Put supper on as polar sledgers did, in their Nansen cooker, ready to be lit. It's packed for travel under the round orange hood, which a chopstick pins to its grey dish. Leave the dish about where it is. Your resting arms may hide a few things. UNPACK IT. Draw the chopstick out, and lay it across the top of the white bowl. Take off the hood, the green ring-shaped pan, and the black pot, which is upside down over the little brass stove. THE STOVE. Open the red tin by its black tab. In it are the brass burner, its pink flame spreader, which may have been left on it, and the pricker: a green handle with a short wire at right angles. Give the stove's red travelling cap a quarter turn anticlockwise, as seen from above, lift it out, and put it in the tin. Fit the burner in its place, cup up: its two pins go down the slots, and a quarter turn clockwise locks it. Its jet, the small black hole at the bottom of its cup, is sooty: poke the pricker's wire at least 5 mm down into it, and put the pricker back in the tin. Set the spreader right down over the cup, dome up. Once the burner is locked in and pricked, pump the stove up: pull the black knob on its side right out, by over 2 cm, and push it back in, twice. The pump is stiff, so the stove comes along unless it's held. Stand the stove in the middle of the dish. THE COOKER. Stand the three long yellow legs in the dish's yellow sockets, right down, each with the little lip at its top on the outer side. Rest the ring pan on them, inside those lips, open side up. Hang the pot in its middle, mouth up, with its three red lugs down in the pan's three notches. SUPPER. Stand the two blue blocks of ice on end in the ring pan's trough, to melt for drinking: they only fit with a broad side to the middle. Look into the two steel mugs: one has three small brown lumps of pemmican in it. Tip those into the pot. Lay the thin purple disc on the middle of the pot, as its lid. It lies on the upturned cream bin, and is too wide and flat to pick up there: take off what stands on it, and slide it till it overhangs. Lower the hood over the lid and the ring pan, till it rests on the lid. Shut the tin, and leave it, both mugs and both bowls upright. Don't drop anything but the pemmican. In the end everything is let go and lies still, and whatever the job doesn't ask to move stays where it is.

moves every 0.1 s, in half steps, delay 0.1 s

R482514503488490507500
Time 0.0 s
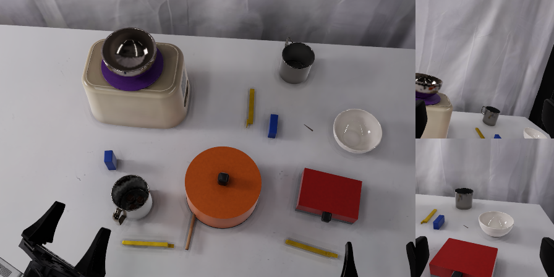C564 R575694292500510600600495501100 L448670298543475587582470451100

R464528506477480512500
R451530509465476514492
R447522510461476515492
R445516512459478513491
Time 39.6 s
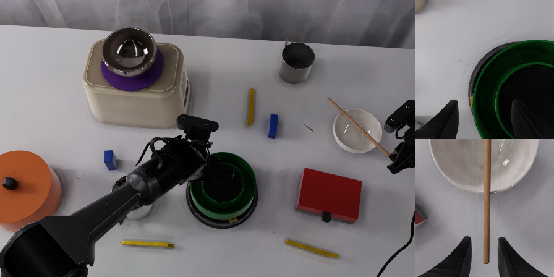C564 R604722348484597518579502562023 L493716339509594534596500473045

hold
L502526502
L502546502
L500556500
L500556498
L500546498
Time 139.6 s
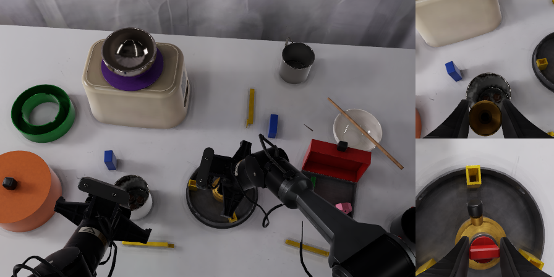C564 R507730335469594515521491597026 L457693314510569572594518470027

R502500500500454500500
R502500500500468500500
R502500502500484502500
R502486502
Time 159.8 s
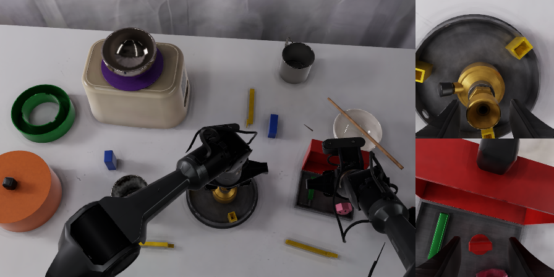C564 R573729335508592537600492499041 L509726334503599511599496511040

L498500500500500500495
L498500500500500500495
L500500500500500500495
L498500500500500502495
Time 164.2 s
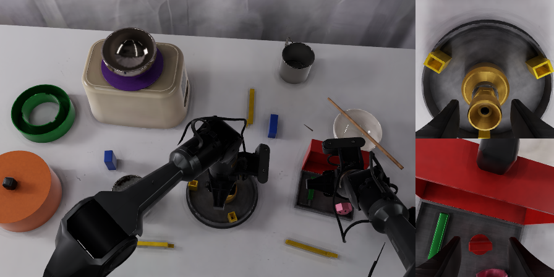C564 R573729335508592537600492499041 L509726333509600502486503401044

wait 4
L502478498499502490500
L504454498497502480500
R482502499500508504493 L474452494497488484500
R466502498501518508493 L441458490495476490500
R462502497501520508500 L437474490496472498500
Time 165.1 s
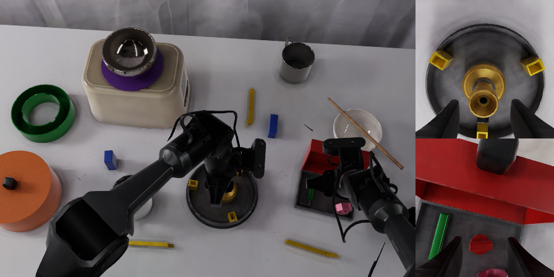C564 R571729335507592538600494495035 L505720332515599500491501400044

R458502495501522508491 L431480493498468500505
R454504495503524508492 L427480491498462500505
R462504497500522506495 L437482492500468498500
R468510498500518506494 L432482497502466498500
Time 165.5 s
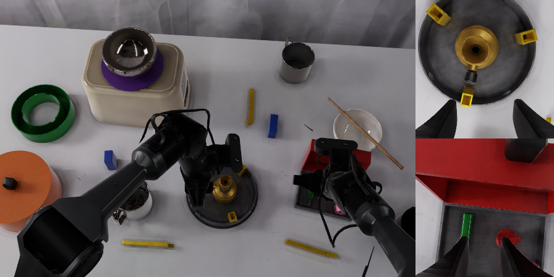C564 R563729334507592539598500482027 L494717330514599500510498400048

R472518498500514504494 L425480495502462498500
R478520500500510502500 L440484496502468500500
R486516499500506500500 L435482494502466500505
R494514498 L427480495504462498505
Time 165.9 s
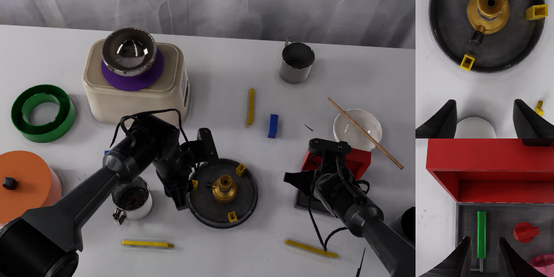C564 R560730334507592539597503474022 L483715329514599502528498404050

R498512498 L442484496504470498500
R498512498 L436484496506466498500
R498512498 L427482495506462498500
R498510498 L446486496506470498500
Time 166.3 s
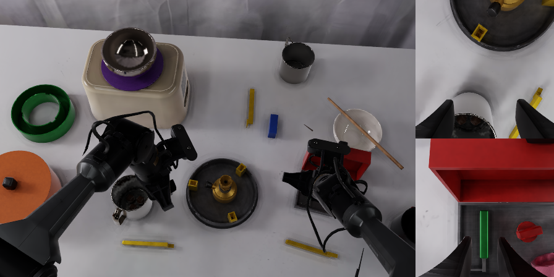C564 R560730334508592540597503474022 L472712328514599506546499411053

R498510498 L440484498506466498500
R498510498 L431484495508462497500
R498510498 L421482491508454497506
R498510498 L417480494510452495506
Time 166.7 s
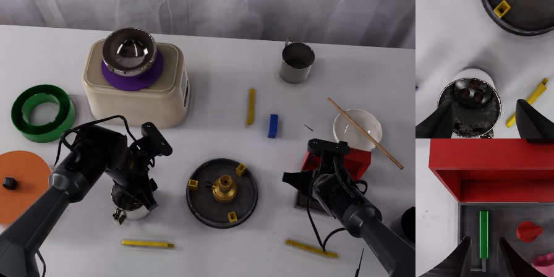C564 R560730334508592539597503474022 L462710327513598511563500423056

R498508498 L417480494512452495505
R498506500 L419482494512452495500
R500504500 L421482493512452495500
R500504500 L423482495512452495500
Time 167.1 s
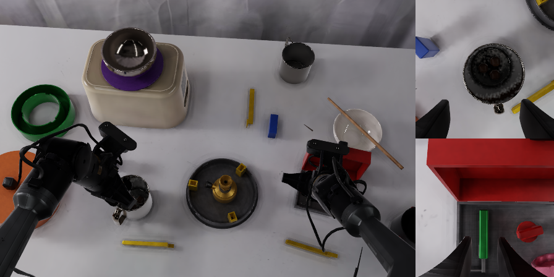C564 R560731334508592539597502474022 L448706325512597519582501443060

L423482495514452497500
L423482493514452497500
L425482493514452497505
L425482493514452497505
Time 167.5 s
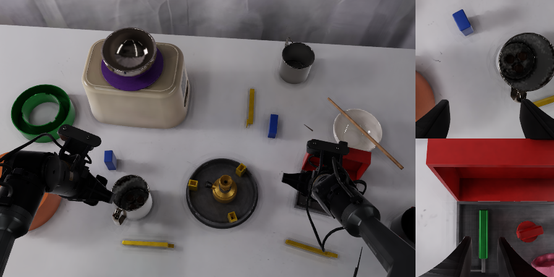C564 R560731334508592539597502474022 L436703324507596528594502467062

L427482495514452495505
L429484495514454497500
L450488495510468499500
L458490497510472499500
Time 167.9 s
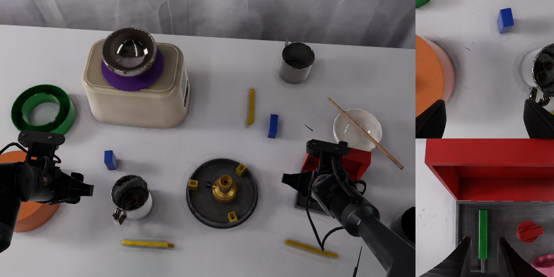C564 R560731334508592538597502475022 L425701323502594534600501492067

L460490497510474499500
L458490497510474499500
L464492496508478499500
L470496498508482499500
